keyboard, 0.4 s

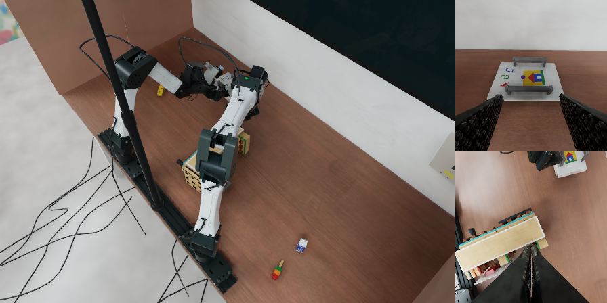R 34 854 765, -20 91 37, 90 2 44, 0. L -34 978 1062, 67 50 55, 64 -2 -77, 88. Camera 1070, 0 81 59, 100 0 0

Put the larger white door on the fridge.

R> w1 L> d1 x1
